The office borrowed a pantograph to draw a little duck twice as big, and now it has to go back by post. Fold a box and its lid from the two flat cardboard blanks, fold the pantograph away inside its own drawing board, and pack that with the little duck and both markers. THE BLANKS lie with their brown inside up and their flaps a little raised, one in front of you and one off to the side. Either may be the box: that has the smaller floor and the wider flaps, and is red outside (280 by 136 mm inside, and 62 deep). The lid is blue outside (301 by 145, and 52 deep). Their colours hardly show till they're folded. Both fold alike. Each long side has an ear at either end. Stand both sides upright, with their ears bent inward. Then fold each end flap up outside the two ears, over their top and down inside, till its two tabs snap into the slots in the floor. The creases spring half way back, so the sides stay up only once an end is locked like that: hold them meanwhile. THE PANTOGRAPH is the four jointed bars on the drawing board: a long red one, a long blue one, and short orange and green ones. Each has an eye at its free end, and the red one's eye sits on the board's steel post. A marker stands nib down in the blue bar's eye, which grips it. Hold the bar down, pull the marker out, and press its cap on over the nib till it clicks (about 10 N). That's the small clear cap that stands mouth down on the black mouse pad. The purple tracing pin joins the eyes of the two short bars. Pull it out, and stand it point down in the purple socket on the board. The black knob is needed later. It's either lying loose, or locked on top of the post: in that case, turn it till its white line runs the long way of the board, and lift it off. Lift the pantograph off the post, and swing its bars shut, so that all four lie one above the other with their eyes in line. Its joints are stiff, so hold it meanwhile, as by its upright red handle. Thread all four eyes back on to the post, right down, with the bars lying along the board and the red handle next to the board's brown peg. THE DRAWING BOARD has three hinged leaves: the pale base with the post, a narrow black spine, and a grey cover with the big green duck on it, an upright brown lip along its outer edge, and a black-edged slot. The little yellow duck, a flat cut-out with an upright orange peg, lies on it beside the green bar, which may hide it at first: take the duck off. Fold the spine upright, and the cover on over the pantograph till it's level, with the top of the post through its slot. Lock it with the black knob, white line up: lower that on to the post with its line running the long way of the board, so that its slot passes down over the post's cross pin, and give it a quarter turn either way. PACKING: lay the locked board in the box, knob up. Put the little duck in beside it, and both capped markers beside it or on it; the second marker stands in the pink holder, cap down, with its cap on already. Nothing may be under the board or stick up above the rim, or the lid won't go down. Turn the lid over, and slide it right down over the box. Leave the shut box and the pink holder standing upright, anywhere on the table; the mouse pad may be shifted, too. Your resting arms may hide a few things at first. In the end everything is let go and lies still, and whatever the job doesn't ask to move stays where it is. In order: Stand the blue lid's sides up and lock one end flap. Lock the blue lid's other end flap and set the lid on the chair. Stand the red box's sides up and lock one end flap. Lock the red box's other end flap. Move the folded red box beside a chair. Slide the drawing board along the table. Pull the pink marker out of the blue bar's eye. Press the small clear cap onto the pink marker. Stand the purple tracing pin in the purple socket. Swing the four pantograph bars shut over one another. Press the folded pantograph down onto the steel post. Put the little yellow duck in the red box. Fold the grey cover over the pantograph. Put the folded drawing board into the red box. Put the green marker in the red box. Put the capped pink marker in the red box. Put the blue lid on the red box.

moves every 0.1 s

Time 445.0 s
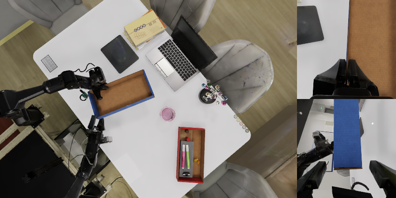C585 R439728249515513598511598486085 L448732289550587501534482408002

R501499508
R501499505
R501499502
hold
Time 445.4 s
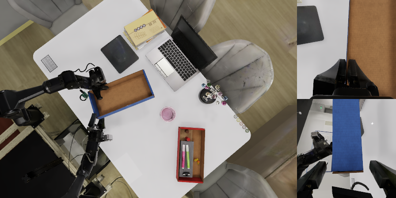C585 R439728251515513598511598485085 L448732289550587501534482408002

R500498499500500500495
R500497499500500500495
R500497499500500500490
R501497499500500500490
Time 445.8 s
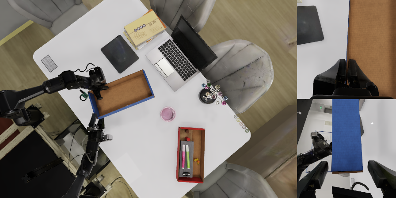C585 R439728251515514598511598485076 L448732289550587501534482408002

R501497499500500500490
R500497499500500500490
R499497499500500500490
R499497499500500500490
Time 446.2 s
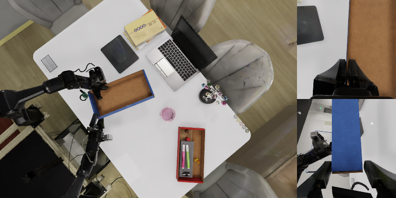C585 R439728251515514598510598485061 L448732289550587501534482408002

R500497499500500500490
R500497499500500500490
R500497499500500500490
R500497499500500500495
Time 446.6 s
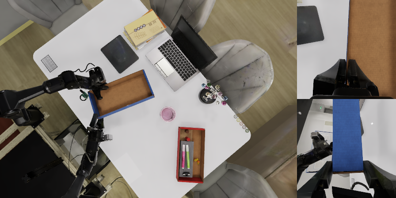C585 R439728251515514598510598485055 L448732289549587502534482408002

R500497499500500500495
R500497499500500500495
R500498499500500500505
R501498499
R500498499
R500498499
R500498499
R500498499
R500498499
R500498499
R500498499
R500498499
R500498499
R500498499
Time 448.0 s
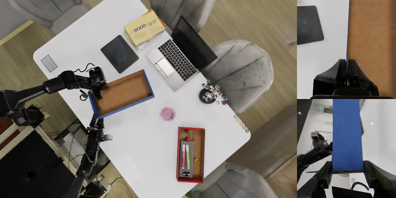C585 R439728251515514598510598485055 L448733289549587501534482408002

R499498499
hold
hold
hold
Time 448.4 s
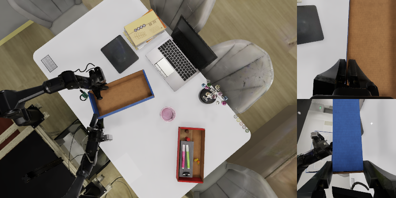C585 R439728251515514598510598484055 L448733289549587501534482408002

hold
L500499501500500500534
L501499501500500500534
L500500501500500500524
L500500500499500501505
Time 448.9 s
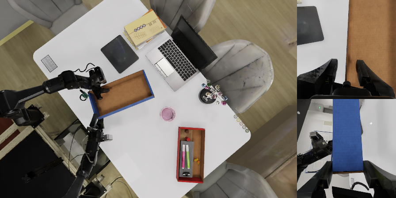C585 R439728251515515598510598484055 L448732289550587501534482408035

hold
hold
L499503500
L493496500
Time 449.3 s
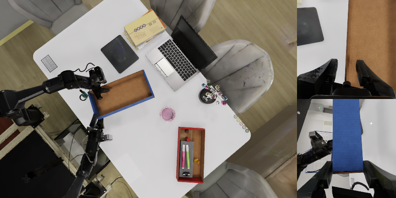C585 R439728251515515598510598484055 L448731289550587501534482408035

L487487499
L475474502500498502500
L465461504501496502500
L453473518502490503500
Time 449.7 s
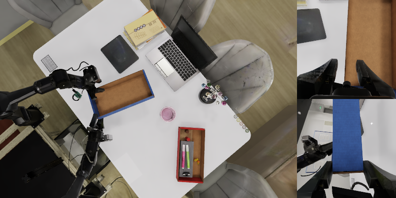C585 R439728251515514598510598484055 L442722289550587502535482408035

L446490529504485504500
R516485500499502490500 L442508537504483506500
R533470500498505481500 L441516539504483506500
R548462499495507471500 L442517540505483506500
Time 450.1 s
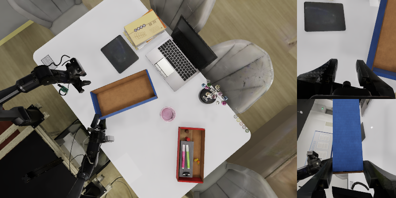C585 R445722251519513597520597484055 L423722299544589514551488415035

R555461498493508466500 L442516540505483506500
R558467495491508464500 L442515539505484505500
R560471492489508463500 L442514538505484505500
R561474489488508463500 L445520536505485505500
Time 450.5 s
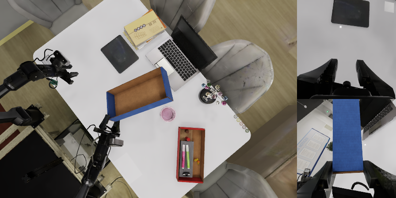C585 R464711248532511594553580473055 L405724310537589525566494425035

R561475486487508464500 L447527534505485505500
R562478482485509464500 L460528526505489504500
R562480479484510465500 L472525519504492503500
R562484475482510465500 L485516512503496502500
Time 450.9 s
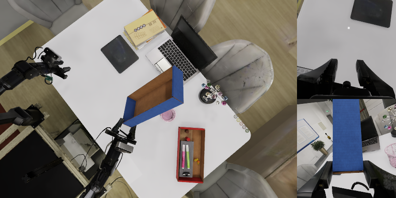C585 R484704242543510590576549458055 L393730317532589534575499433035

R562487472482511466500 L492511508501498502500
R561491468480511467500 L495508505
R561494465479511469500 L496508504
R560498462478511470500 L496508504
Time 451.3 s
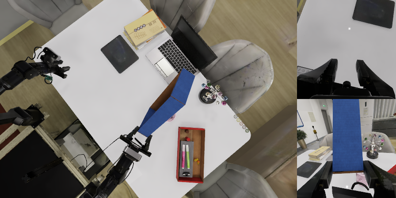C585 R502700231555509583583507444055 L392731318532588534575499434035

R559500460478511471500 L496508504
R557504458477511473500 L496508504
R555504455477512474500 L496508504
R553505452477512475500 L497508504
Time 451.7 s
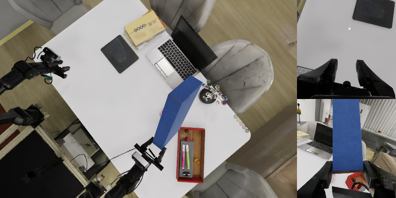C585 R519701217566511574573465441055 L392731318532588534575499434035

R551507450477512475500 L497508503
R549510447476512477500 L497508503
R546512445476512478500 L497508503
R543514443475512480500 L497508503
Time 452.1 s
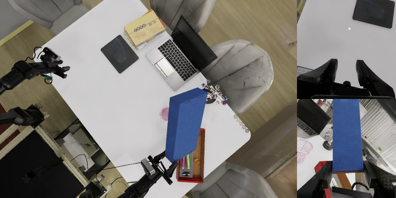C585 R532704200575511565552430451055 L392731318532588535575499434035

R541516442475512481500 L497508503
R538520440475512483500 L498507502
R535522439475512484500 L498507502
R531525437475512486500 L498507502
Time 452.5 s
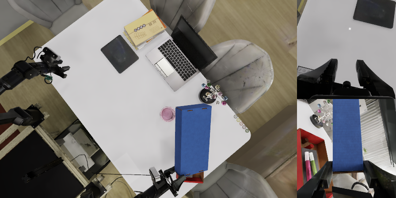C585 R543710182583511554530408474055 L392731318531588535575499434035

R528528436475512487500 L498507502
R524534438477512489500 L499507502
R521539439478512490500 L499507502
R514528458487509495500 L499506501
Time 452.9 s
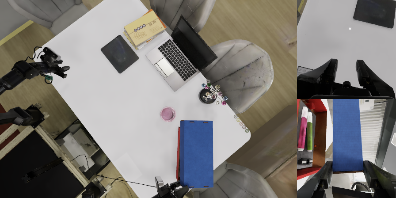C585 R549720165589513544514401501055 L392731319531588535575500434035

R509515474495507498500 L499505501
R505504487502505501500 L499505501
R504501491504505501500 L499505501
R504501490505505502500 L498505501
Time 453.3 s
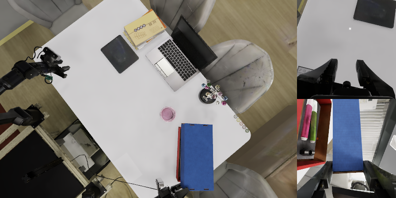C585 R550722163589513543512401506055 L392731319531588535575500434035

R504502491505505502500 L498505501
R504502491505505503500 L499505501
R504503491505505503500 L499504501
R504503491505504503500 L499504501
R504503491505504503500 L499504501
R504503491505505503500 L500504500
R504503491505505503500 L500504500
R504503491504504503500 L499504501
R504503491504504503500 L499504501
R504503491505505503500 L499504501
R504503491505505503500 L500503500
R504503491505505503500 L500503500
R504503491505505503500 L500503500
R504503491505504503500 L499503501
R504503491504504503500 L499503501
R504503491505505503500 L499503501
R504503491505505502500 L500502500
R504503491505504503500 L500502500
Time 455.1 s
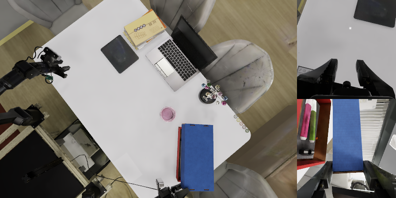C585 R550722162590513543511401506055 L392732319530589535575500434035

R504503492504504503500 L500502500
R504503492505504503500 L499502501
R504503491505505503500 L499502501
R504503491504505503500 L499502500
R504503492504504503500
R504503492504504503500
R504503491505505503500
R504503491505505503500
R504503492504504503500
R504503492504504503500
R504503491504504503500
R504503491505505503500
R505512491505505502500
R506522490505505502500
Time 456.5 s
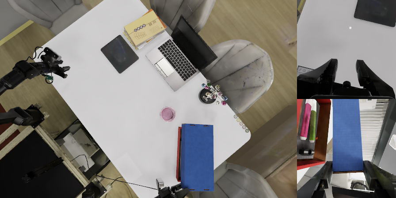C585 R550723162590512543511401505055 L392732319530589534575500434035

R507527489505504501500
R507527488505504500500
R506522488505505501500
R505519487504506502500
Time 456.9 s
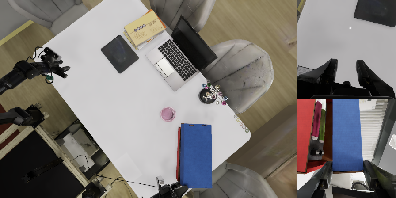C585 R551731162590511543510401504055 L392732319530589534575500434035

R504516488504505502500
R503514489504505502500
R503513490504504502500
R503513490504505502500
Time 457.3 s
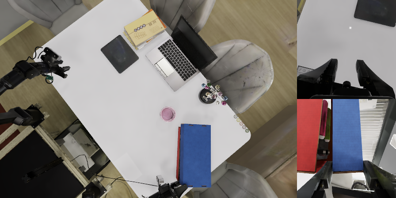C585 R551735162590512543511401504055 L392732319530589534575500434035

R503510491504505502500
R503506491504505502500
R501502489503504502500
R498501487503504501500
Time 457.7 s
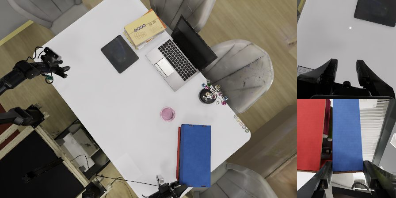C585 R551737161590512542511401504055 L392732319530589534575500434035

R496501485503504501500
R495499485503503501500
R495498486503503501500
R495497486503503501500
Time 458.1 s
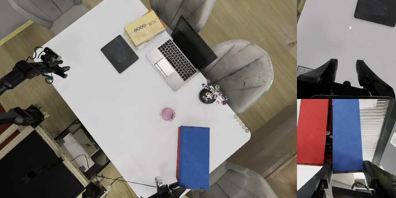C585 R549738158590512542511401504055 L392732319530589534575500434035

R496498489503503501500
R499497490503503501500
R501503491502503502500
R502509491502503503500
